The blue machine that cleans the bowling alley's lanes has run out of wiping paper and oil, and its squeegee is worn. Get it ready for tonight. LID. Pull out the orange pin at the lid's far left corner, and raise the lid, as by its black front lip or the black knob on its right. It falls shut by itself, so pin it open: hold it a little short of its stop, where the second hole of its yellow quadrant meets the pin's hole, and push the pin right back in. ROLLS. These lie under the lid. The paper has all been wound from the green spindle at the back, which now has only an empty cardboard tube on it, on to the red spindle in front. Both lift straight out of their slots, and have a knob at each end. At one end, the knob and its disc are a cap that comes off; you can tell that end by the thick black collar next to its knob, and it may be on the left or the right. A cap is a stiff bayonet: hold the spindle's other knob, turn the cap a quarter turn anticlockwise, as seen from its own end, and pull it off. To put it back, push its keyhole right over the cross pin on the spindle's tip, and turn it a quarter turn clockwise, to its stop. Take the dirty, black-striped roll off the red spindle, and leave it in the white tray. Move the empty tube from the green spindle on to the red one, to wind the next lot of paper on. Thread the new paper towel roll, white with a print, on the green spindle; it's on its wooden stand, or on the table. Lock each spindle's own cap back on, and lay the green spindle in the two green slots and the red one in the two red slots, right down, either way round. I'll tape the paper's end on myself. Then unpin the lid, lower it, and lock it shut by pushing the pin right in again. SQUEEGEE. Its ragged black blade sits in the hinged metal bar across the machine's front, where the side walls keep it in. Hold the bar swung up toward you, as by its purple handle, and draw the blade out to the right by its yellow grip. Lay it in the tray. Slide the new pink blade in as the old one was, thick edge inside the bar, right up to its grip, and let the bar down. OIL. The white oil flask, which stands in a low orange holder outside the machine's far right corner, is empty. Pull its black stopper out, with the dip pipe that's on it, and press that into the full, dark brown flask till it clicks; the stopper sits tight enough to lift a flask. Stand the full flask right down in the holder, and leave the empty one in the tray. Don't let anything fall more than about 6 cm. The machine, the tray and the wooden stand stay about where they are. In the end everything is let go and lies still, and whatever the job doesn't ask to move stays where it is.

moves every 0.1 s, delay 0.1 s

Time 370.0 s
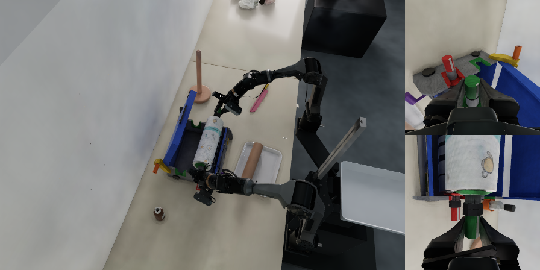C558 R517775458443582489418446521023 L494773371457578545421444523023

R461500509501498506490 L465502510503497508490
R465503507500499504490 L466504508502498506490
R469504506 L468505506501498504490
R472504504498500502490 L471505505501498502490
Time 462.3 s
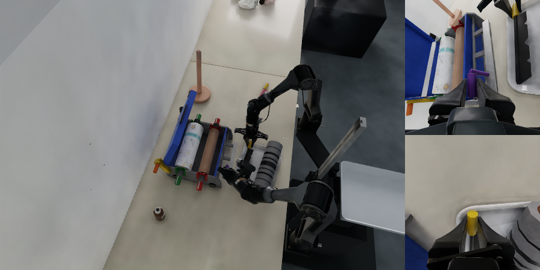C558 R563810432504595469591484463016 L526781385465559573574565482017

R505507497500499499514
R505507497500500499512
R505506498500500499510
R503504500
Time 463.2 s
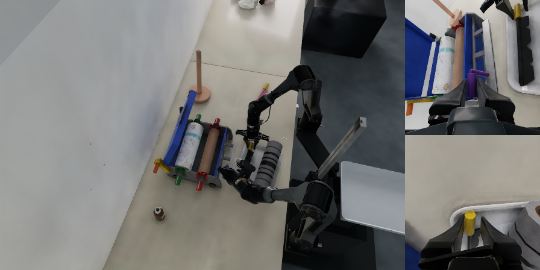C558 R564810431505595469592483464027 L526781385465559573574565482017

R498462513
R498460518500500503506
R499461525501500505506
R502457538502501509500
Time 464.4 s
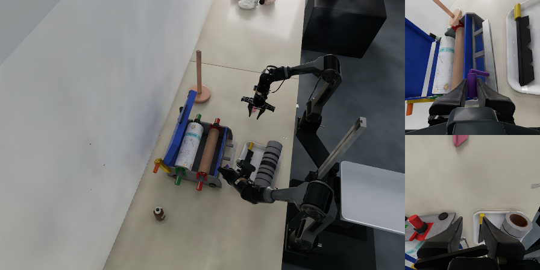C558 R566784460488596475591501459033 L526781385465559573574565482017

R512494531
R510499530502500499500
R509503533
R510507540502501499500
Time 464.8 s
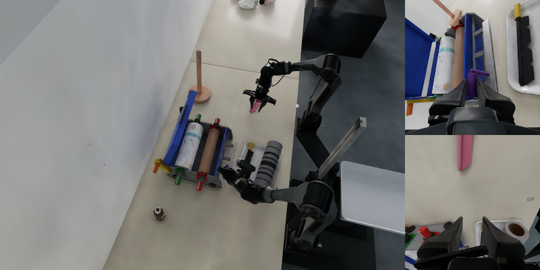C558 R570785473487597477590502457033 L526781385465559573574565482017

R509506531
R509508531502500499500
R509511534502501500500
R511515540503501500500
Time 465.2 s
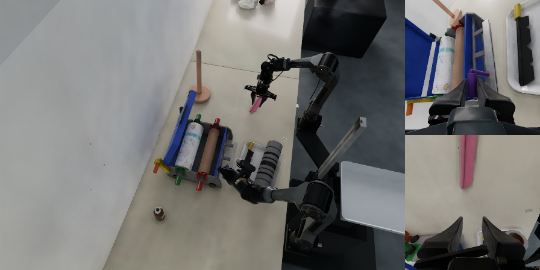C558 R573788482489597478590500456033 L526781385465559573574565482017

R509511531
R511511530503501501500
R513511533504501501500
R515513539505502502500
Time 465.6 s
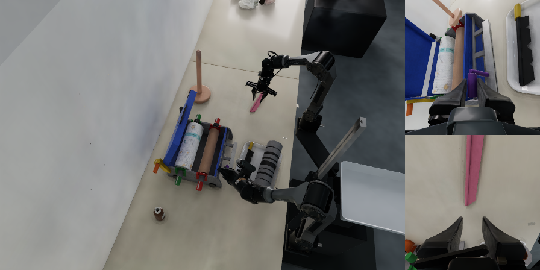C558 R576793492488597480589502454033 L526781385465559573574565482017

R511509530504501501500
R512506531504501502500
R515504534505501502500
R517504541506501502500
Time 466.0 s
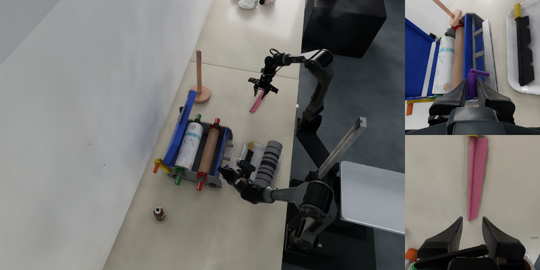C558 R580797502485598484587505452033 L526781385465559573574565482017

R512502532505501502500
R513498533504500502500
R515494537503500501500
R518492542502501501500
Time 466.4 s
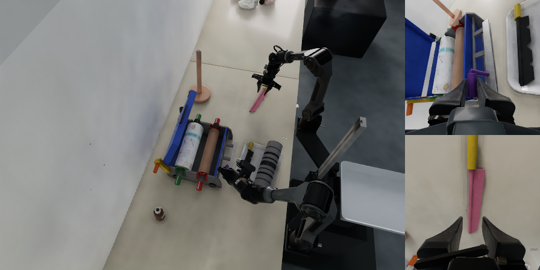C558 R586798514483598489586509450033 L526781385465559573574565482017

R513493531
R516492527499499500500
R518491527497498500500
R520490529496499500500
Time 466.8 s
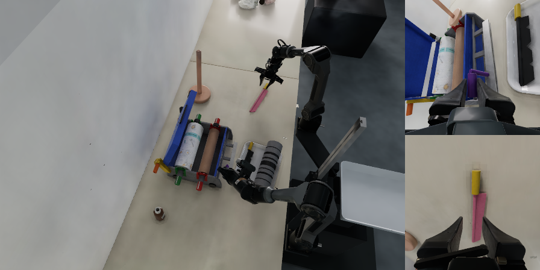C558 R590798524482598489585510448033 L526781385465559573574565482017

R518490526497499501500
R512491517
R511491513498498500500
R510492511497499500500
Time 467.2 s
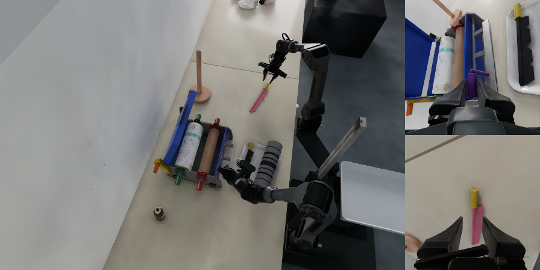C558 R595797531481597486585509448033 L526781385465559573574565482017

R510492511497499500500
R510492510
R508492509498499500500
R508492508
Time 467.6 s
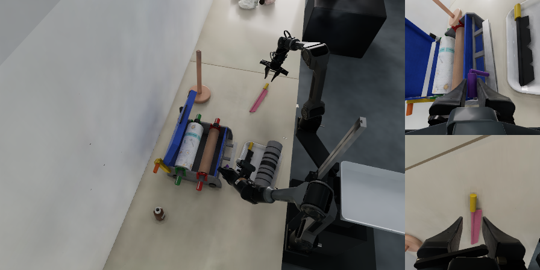C558 R597796534481597483585508448033 L526781385465559573574565482017

R508492507498499500500
R508492507
R506493506
R504494504
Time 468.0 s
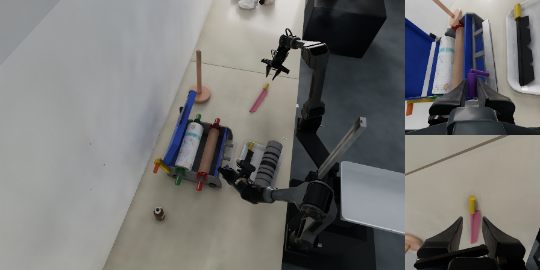C558 R599795536480596481585507448033 L526781385465559573574565482017

R503494503
R503494502
R503494502
R502495501
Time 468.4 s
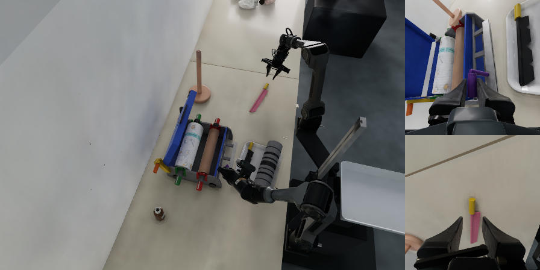C558 R599795537480596480585507448033 L526781385465559573574565482017

R501496501
R501497500
R500498500
hold
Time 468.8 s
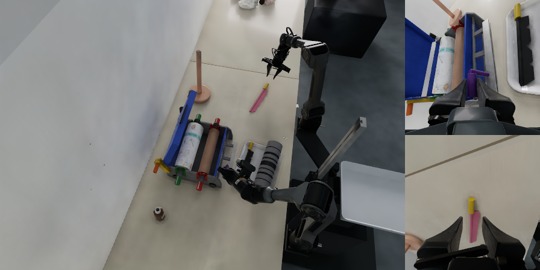C558 R600794537481596480586506449033 L526781385465559573574565482017

hold
R496513498
R492525497
R492525496501499501500
R491528496
R490527494
R490527494
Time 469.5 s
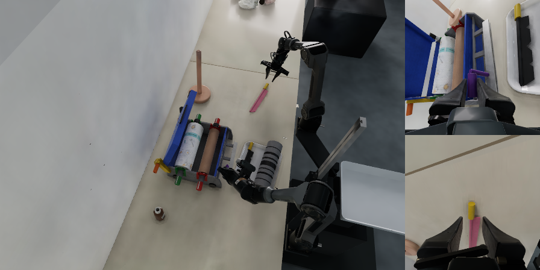C558 R599801536481597482586507450033 L526781385465559573574565482017

R492524494
R493520495
R493517495
R494516495
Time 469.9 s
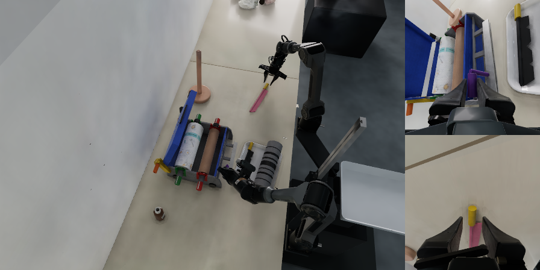C558 R597807536481597482586507450033 L526781385465559573574565482017

R494514495
R494514495
R494514495
R495513495
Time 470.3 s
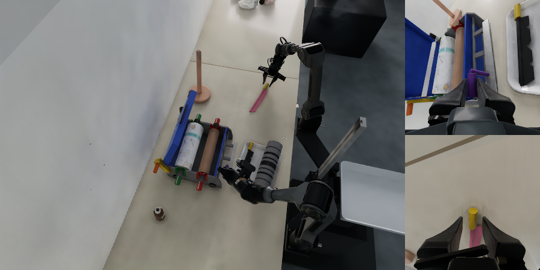C558 R597809535481596482586507450033 L526781385465559573574565482017

R496512495
R496509495
R496508495
R496507496498500500467
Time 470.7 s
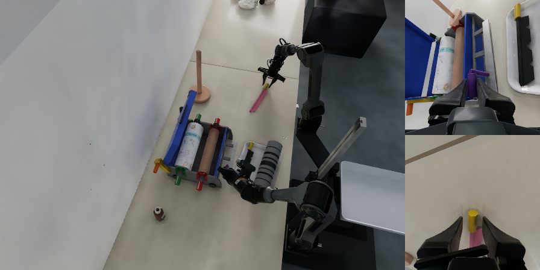C558 R597810535481597482586508450033 L526781385465559573574565482017

R497507495498500500467
R497506496498501500481
R497506496498501500485
R497505496499501500485
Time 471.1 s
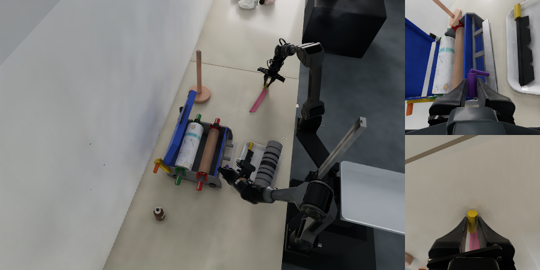C558 R596811535481597482586508450016 L526781385465559573574565482017

R498505496499500500485
R499505497
R500504497
R501504497
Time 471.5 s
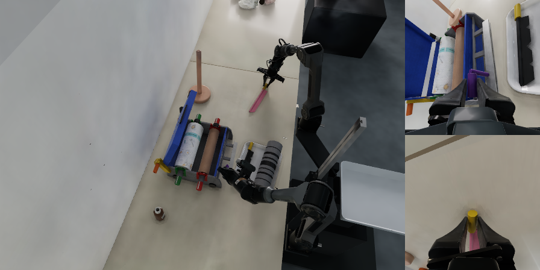C558 R596811535480596482586508450016 L526781385465559573574565482017

R501504497
R501504497
R501504497
R501503497
R501503498
R501503497
R501503497
R501503498
R501503497
R501503497
R502490497
R503476497499501500490
R499465494499499499490
R494453492501498499490
R484461487504496500490
R476474481506494500490
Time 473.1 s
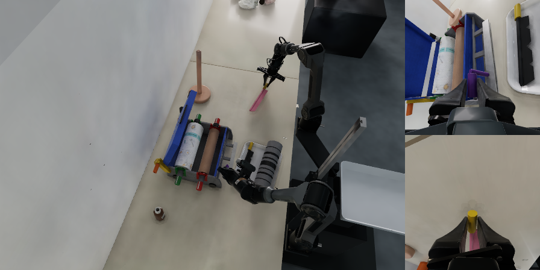C558 R593803530482596478587505451016 L526781385465559573574565482017

R475486479507494500490
R475490476504494499490
R475489475502494499490
R475487474501493498490
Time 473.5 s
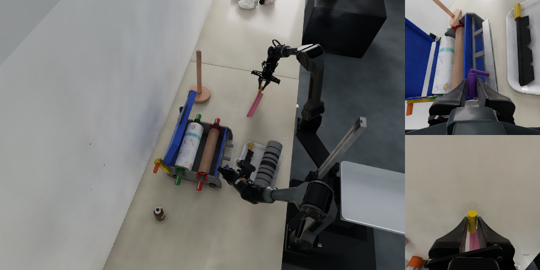C558 R585803521485596478590505457016 L526781385465559573574565482017

R475488472502492499490
R476490470503492500490
R478491470504492500490
R476490472505493501490
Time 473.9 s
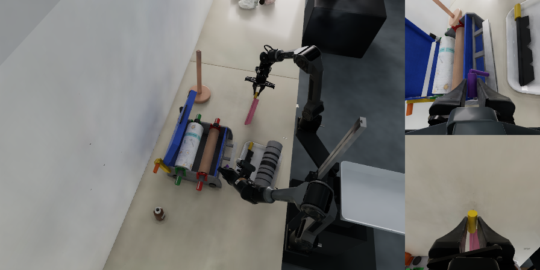C558 R576803508490596475594501467016 L526781385465559573574565482017

R473488473505494502490
R472487474504494503490
R471482476501495501490
R472478480499497500490
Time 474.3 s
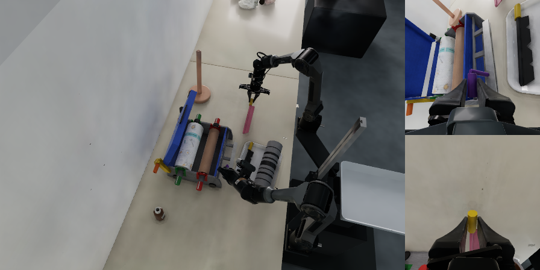C558 R568803497493597475597501475016 L526781385465559573574565482017

R474476485498498499490
R479478489497499498490
R485482490
R489484491
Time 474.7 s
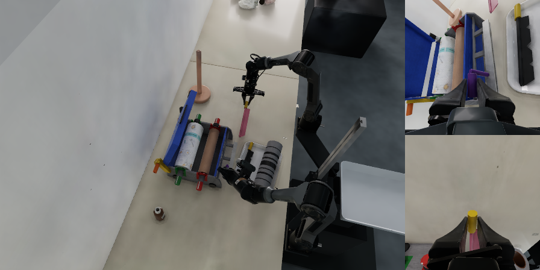C558 R561800492496596472597497477016 L526781385465559573574565482017

R491485492
R492486494500500501490
R492485496
R492485496
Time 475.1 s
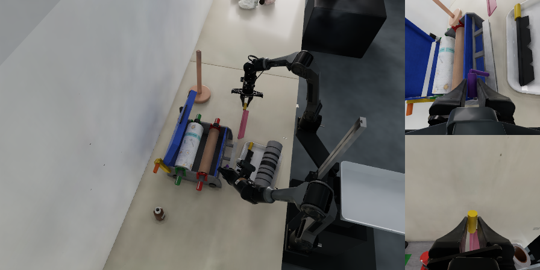C558 R560799488498596471597495477016 L526781385465559573574565482017

R492486496
R492486496
R493486498
R494486501
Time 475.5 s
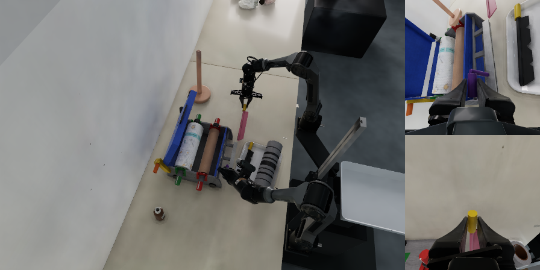C558 R559799486499595470597494477016 L526781385465559573574565482017

R494486503
R495486504
R495486504
R496488503
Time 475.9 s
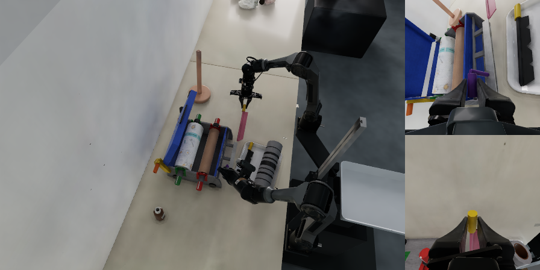C558 R558798485499595470597494478016 L526781385465559573574565482017

R497491503
R499495502
R500498502
hold
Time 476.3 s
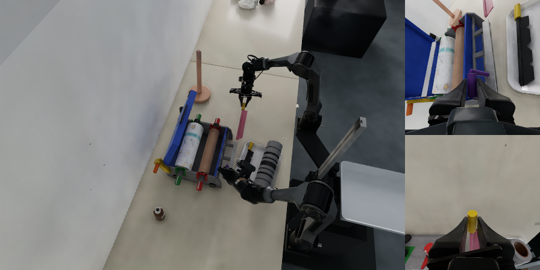C558 R557795486497596471597496477016 L526781385465559573574565482017

hold
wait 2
R497500494
R494499488
R492499484
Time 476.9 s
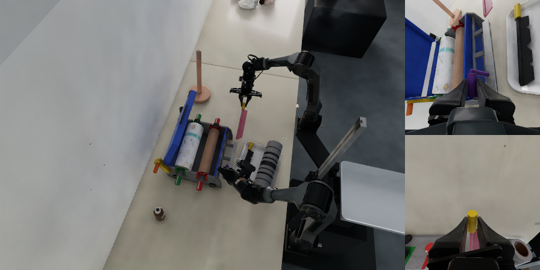C558 R557795485497596471597496476016 L526781385465559573574565482017

R492499482
R494500488
R495500490
R495501490
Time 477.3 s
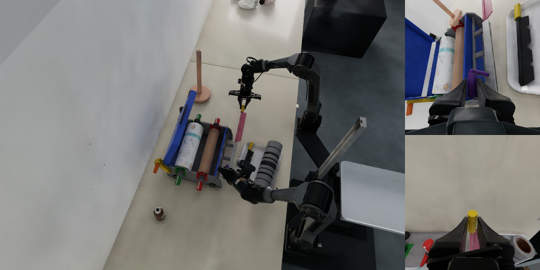C558 R555795481497596471597496477016 L526781385465559573574565482017

R495501490
R495502487
R495502484
R495503482
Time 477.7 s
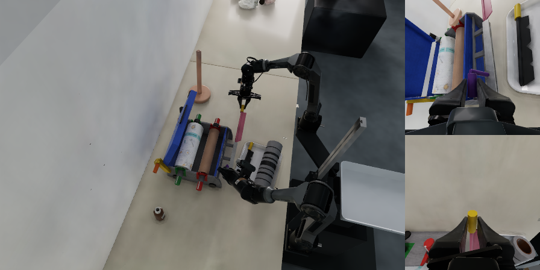C558 R555794481497596472597497477016 L526781385465559573574565482017

R495503482
R496504483
R497504483
R497504483497501500490
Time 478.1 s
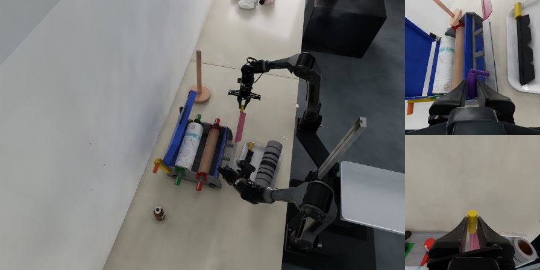C558 R555794481496596474597498478016 L526781384465559572573565482017

R497504483497501500490
R497504483497501499490
R497503484497501499490
R497502485497501499490
R497502485497501499490
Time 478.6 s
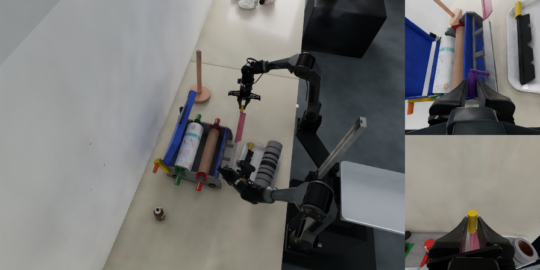C558 R555794481496597474597498478016 L526781384465560572573565482017

R497502485497501499490
R497502485497501500490
R497502485497501500490
R497502485497501500490
R497502485497501499490
R497502485497501499490
R497501485496501500490
R499502491496501499490
R501502497496500499490
R502502500496500499490
R502502501496500499490
R503501503
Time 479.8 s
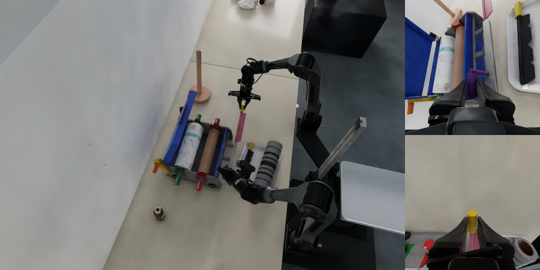C558 R555795481497596473597497477016 L526781384465560572574565482017

R503501506
R502501508
R503501510
R504502513
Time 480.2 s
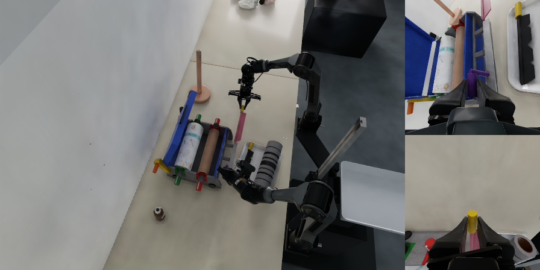C558 R555794481496596471597496476016 L526781384465560572574565482017

R504503513
R503503510
R503503508
R503503507
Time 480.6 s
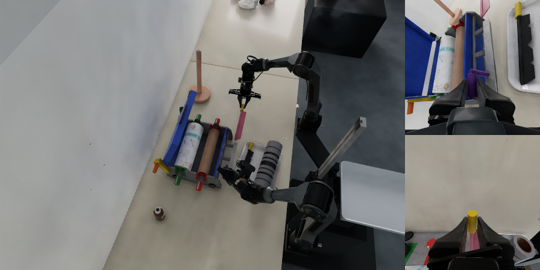C558 R555794482496595470597496476016 L526781384465560572574565482017

R503504507
R503504506
R502503505
R502502504
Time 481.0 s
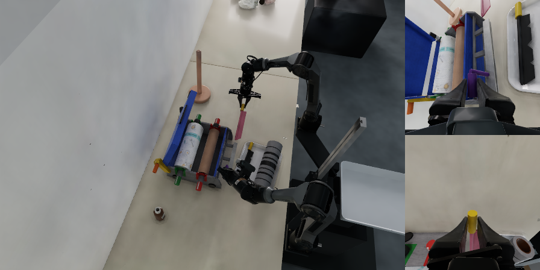C558 R556795483496595470597496476016 L526781384465560572574565482017

R502501503
hold
hold
hold
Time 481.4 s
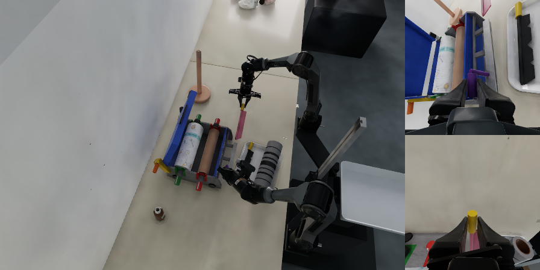C558 R556795484497595470597496477016 L526781384465560572574565482017

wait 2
R499502498
R498504496
R497506494
R496506493
R496505495
R497504496
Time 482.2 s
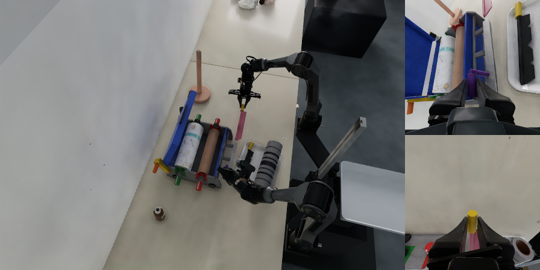C558 R555796483497595470597496477016 L526781384465560572574565482017

R498503497
R499503498
R499502498
R499502498
R499502498
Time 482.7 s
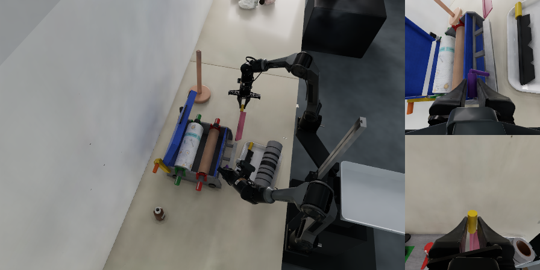C558 R555796483497595470597496478016 L526781384465560572574565482017

R499502498
hold
hold
hold
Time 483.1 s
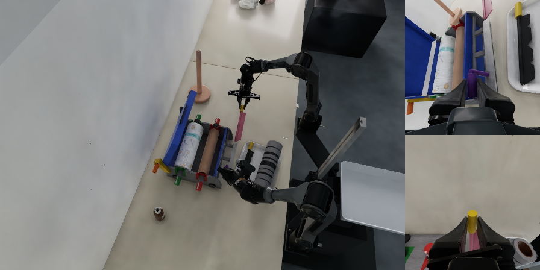C558 R555797483497596471597496477016 L526781384465560572574565482017

hold
R499498495500501501490
R498497490
R498496491
R497495491
R496494491
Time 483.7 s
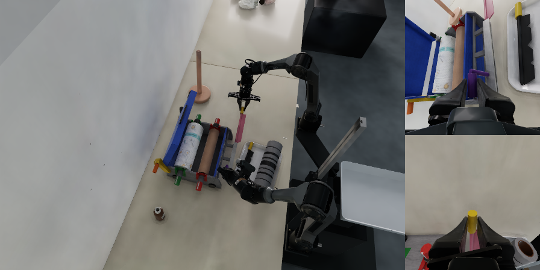C558 R555797480498596471597495477016 L526781384465560572574565482017

R496495491
R496495491
R495495491
R495495491
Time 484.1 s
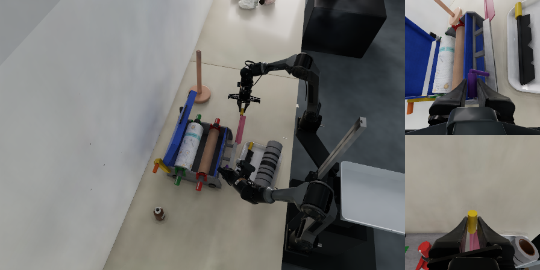C558 R555797478498596471597495477016 L526781384465560572574565482017

R496495494
R497495497
R497495499
R497495499
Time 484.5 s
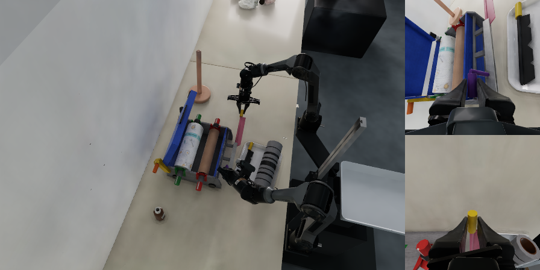C558 R554797476498596471597495477016 L526781384465560572574565482017

R498495500
R498496500
R498497500
R498498500
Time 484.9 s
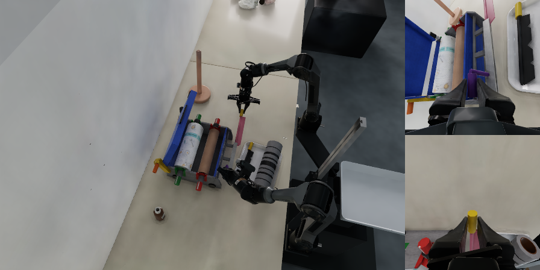C558 R554797476497596471597496477016 L526781384465560572574565482017

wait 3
R496499485
R493499471
R491500460
R491501456501501500490
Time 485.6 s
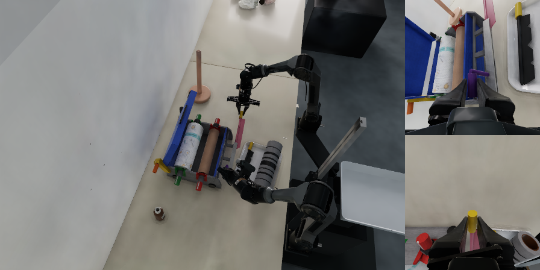C558 R552795468497596471597496477015 L526781384465560572574565482017

R494502468
R495503469
R494504467
R495504474
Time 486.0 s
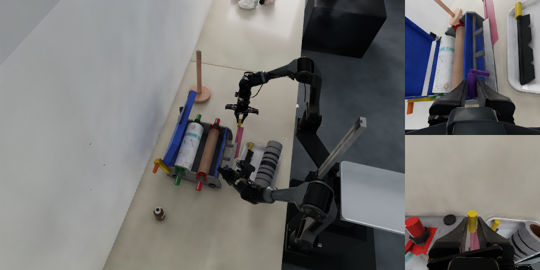C558 R550795457497596471597496476016 L526781384465560572574565482017

R494503470502500500490
R493503467
R493503469
R493504474
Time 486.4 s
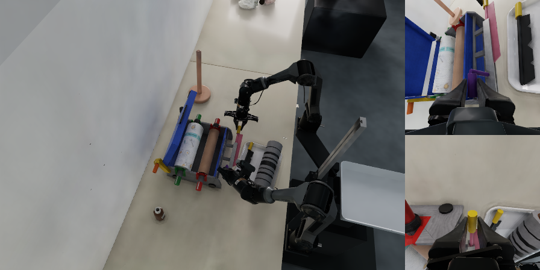C558 R548795446496596472597497475016 L526781384465560572574565482017

R495505479502499500490
R495505484
R496505487
R496505488
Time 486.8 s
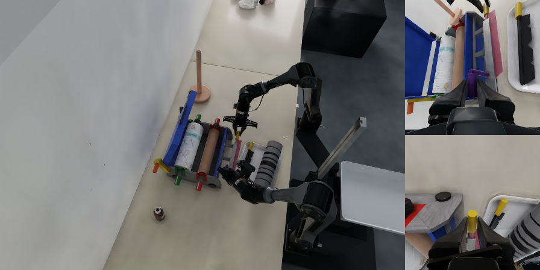C558 R546795439495596472597498475016 L526781384465560572574565482017

R497505489
R498505493
R498505495
R498505494
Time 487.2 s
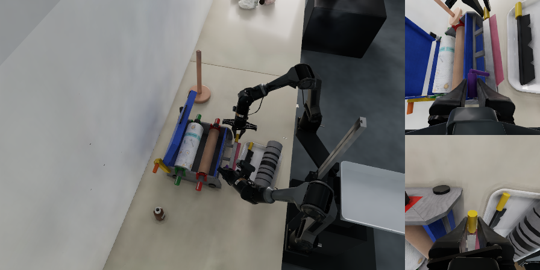C558 R545795435494596472597498475016 L526781384465560572574565482017

R498505493
R498505493
R498505494
R498505494
